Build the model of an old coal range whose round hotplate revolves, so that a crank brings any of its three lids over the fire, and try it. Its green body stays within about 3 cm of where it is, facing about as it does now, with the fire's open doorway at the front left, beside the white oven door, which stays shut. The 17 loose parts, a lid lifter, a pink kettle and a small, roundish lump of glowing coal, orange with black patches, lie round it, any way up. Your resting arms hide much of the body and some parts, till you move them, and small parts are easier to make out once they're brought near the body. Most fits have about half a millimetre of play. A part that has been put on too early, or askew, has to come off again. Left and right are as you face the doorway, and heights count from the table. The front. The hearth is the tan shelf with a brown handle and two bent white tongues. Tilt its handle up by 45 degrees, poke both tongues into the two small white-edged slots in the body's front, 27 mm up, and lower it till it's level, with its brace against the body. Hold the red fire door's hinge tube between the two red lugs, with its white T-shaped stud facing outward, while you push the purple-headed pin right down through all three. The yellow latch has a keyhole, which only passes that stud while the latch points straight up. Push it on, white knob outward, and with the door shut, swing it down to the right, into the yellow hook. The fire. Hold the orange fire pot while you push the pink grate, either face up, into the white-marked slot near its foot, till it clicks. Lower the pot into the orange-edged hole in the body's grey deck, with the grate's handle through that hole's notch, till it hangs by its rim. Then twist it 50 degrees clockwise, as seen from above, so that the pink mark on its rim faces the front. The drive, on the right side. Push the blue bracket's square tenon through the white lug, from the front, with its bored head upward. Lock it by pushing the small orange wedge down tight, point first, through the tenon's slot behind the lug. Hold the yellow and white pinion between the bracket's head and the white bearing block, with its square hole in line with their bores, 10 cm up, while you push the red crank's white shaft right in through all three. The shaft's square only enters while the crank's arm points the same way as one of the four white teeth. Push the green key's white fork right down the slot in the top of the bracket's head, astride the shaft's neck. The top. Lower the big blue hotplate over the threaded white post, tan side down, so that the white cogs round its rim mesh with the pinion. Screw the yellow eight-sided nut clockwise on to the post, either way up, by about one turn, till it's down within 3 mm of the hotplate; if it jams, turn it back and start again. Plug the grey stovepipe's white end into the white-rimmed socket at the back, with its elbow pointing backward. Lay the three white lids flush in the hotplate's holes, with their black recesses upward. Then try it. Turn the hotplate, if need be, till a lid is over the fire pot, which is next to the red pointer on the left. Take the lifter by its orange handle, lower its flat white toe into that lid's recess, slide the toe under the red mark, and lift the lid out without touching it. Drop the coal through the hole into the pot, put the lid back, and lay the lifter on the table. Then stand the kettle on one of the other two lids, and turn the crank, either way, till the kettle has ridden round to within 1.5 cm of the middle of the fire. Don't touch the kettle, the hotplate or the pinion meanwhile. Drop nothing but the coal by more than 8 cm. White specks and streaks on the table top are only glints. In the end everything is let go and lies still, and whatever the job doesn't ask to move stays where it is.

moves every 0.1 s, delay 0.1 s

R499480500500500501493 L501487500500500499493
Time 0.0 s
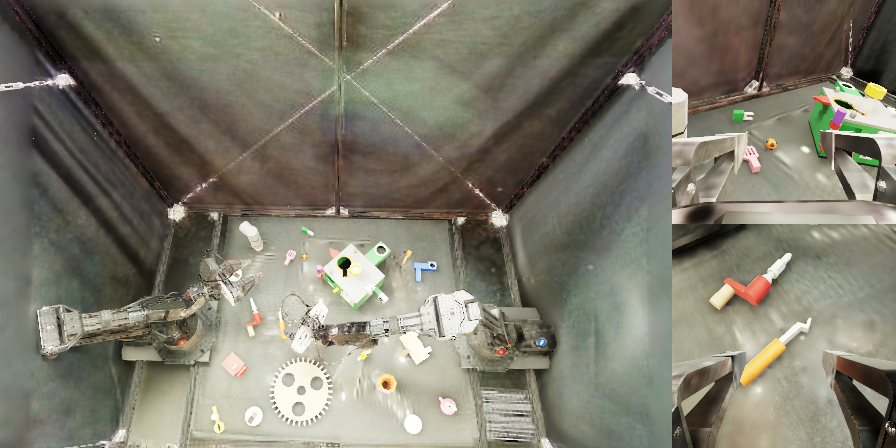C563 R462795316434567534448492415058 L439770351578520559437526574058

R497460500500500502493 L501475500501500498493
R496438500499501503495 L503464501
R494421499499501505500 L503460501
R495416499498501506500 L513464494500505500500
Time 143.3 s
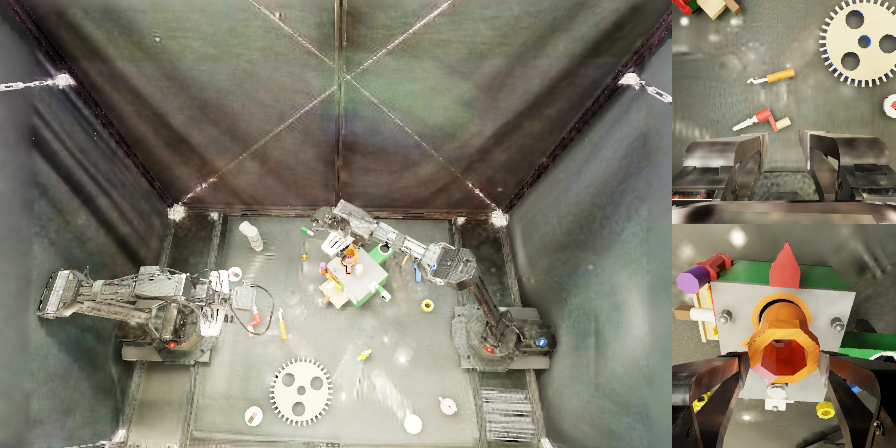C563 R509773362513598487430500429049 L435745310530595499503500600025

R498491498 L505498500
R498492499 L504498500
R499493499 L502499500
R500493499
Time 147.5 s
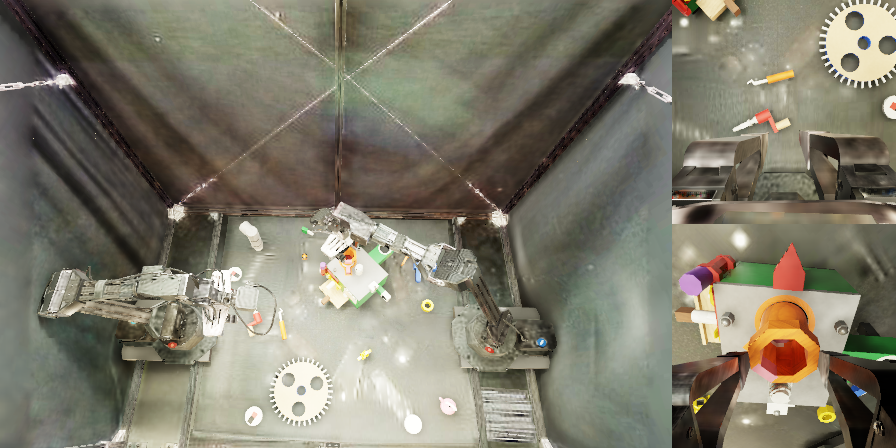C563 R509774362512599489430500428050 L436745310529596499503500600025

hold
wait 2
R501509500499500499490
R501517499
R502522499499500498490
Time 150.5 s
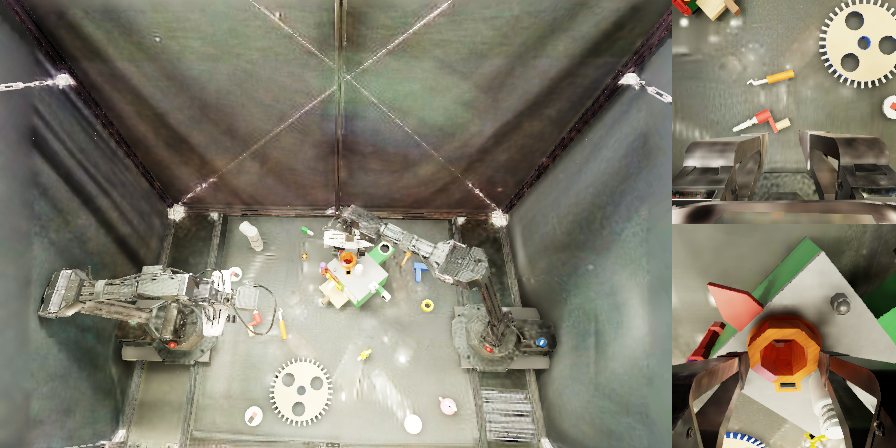C563 R508783362500598482400501505050 L436745310529596499503500600025

hold
R501502501
hold
R500501500
R500500500500500500490
R500500500500500500514
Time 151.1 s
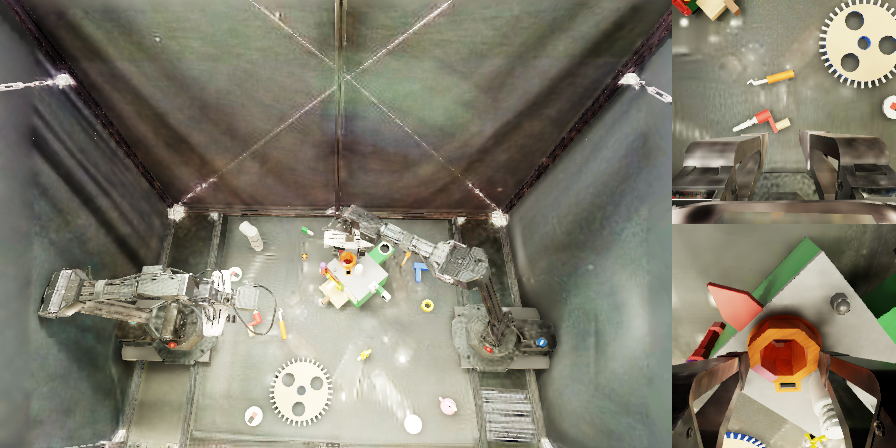C563 R508783362500598482400501505050 L436745310529596499503500600025

R500500500500500500509
R500500500500500500507
hold
hold
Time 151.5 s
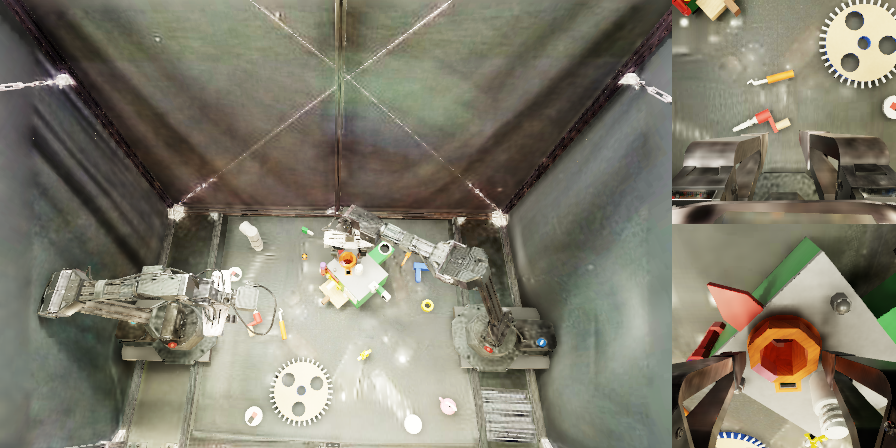C563 R509783362500598482400501505057 L436745310529596499503500600025

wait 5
R499495502
R498489502500500501500
R498481504
R499475506
R500472507
R501472507500501500500
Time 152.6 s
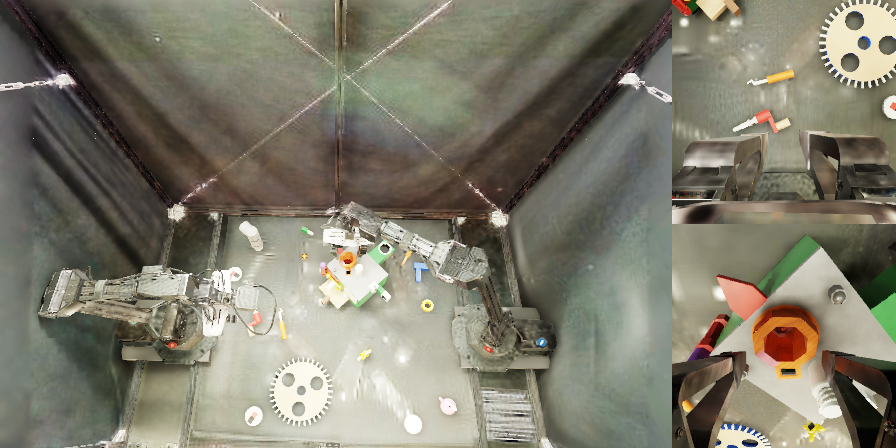C563 R508779362500598481400501504057 L436745310529596499503500600025

R501480507
R500488505
R499495504
R499497504
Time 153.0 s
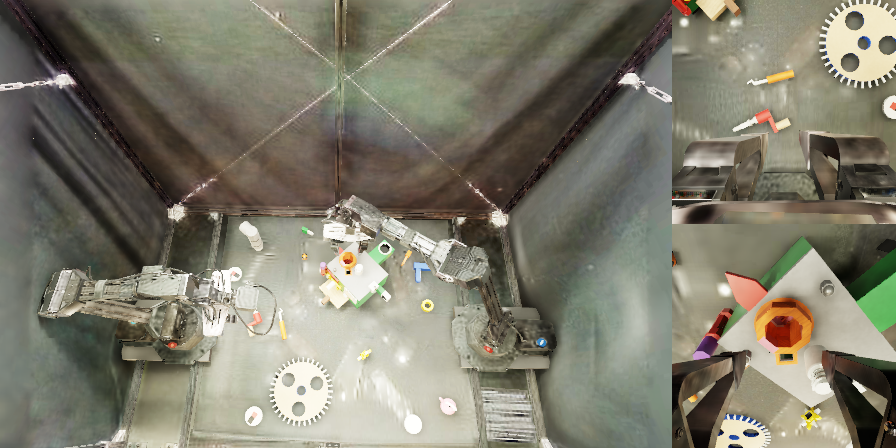C563 R509773363500598481400501504057 L436745310529596499503500600025

R499497504
R499497503
R500497503
R501499502
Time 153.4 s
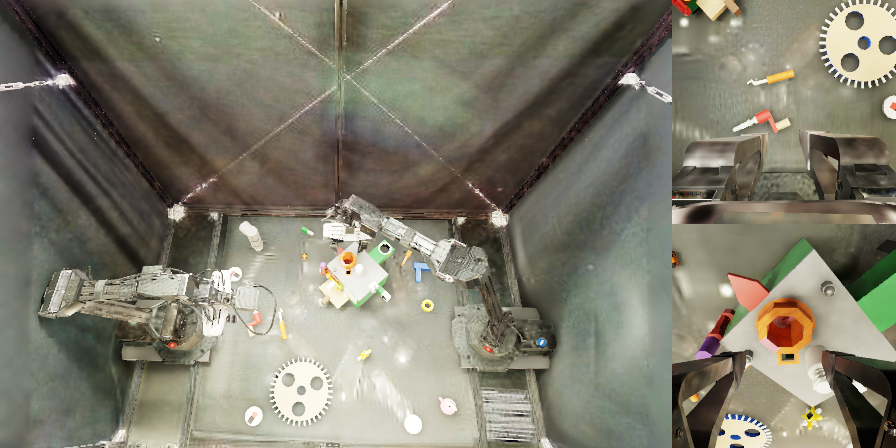C563 R508773363500598481400501505057 L436745310529596499503500600025

hold
hold
hold
hold
R503498498499500506489
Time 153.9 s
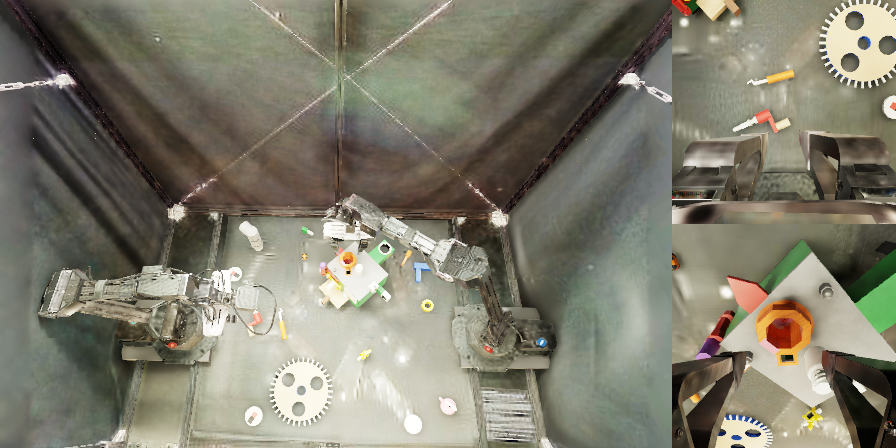C563 R509773364500598481400501506057 L436745310529596499503500600025

R507496496498501511489
R513494495497503517494
R515493495497504520500
R516495494499506522500
